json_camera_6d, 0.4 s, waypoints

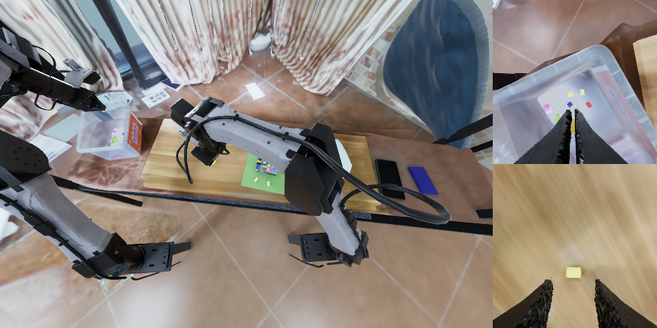R -129 -26 559, -17 31 94, 57 -74 35, 40. L -517 -202 545, 10 4 99, 94 31 -11, 6. Camera 555, 2 -40 -92
{"right": {"position": [-0.129, -0.026, 0.559], "rotation": [-0.801, -0.596, 0.050, 0.574, -0.742, 0.346], "gripper": 0.040}, "left": {"position": [-0.517, -0.202, 0.545], "rotation": [0.310, -0.951, 0.007, 0.945, 0.307, -0.112], "gripper": 0.006}}

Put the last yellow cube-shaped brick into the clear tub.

{"right": {"position": [-0.125, -0.014, 0.576], "rotation": [-0.804, -0.591, 0.069, 0.574, -0.742, 0.347], "gripper": 0.032}, "left": {"position": [-0.512, -0.187, 0.581], "rotation": [0.304, -0.953, -0.007, 0.945, 0.302, -0.125], "gripper": 0.000}}
